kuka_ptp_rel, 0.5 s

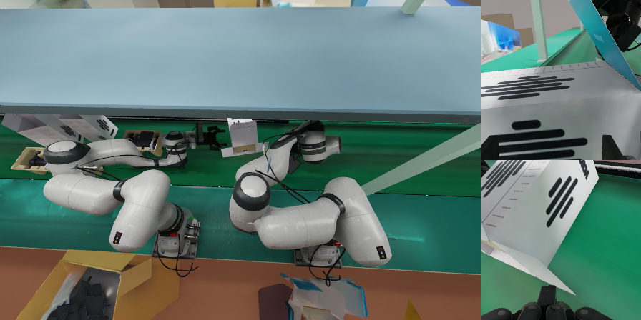R joints -79 -80 105 -160 142 75 -92, 422 -141 81, 33 70 -63, 63 -66 -41, 3. L joints -99 -84 119 -139 -18 159 137, 479 132 83, 21 -96 -17, -98 -19 -10, 89. Camera -100 -1 923, 46 4 -89, 5 -100 -2

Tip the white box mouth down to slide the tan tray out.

R: PTP_REL {A1 -26.17, A2 -3.53, A3 1.67, A4 20.29, A5 -8.43, A6 -21.68, A7 -12.91}
R: GRIP(71.6)
L: PTP_REL {A1 -1.36, A2 -1.25, A3 0.43, A4 0.29, A5 -0.01, A6 1.43, A7 0.63}
L: GRIP(89.2)
